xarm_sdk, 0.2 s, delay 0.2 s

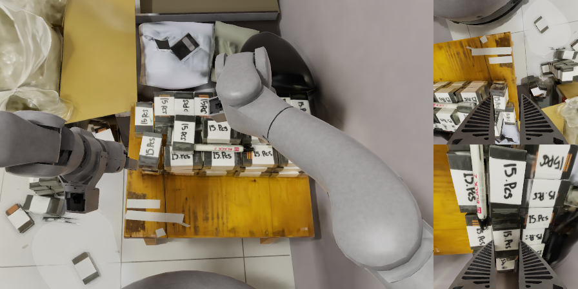R 638 -248 118, 9 -35 -93, 99 -7 12, 48. L 569 96 140, 23 -23 -94, 22 96 -18, 54. Camera 278 11 967, 36 -15 -92, -12 -99 11
right.set_servo_cartesian([638.4, -248.4, 118.2, 172.8, 20.1, 83.7])
right.set_gripper_position(337)
left.set_servo_cartesian([568.7, 95.7, 140.3, -169.1, 15.8, 170.1])
left.set_gripper_position(380)

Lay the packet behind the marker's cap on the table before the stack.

right.set_servo_cartesian([636.6, -249.8, 144.5, 172.9, 20.1, 83.8])
right.set_gripper_position(19)
left.set_servo_cartesian([568.7, 95.8, 140.2, -169.1, 15.8, 170.1])
left.set_gripper_position(387)
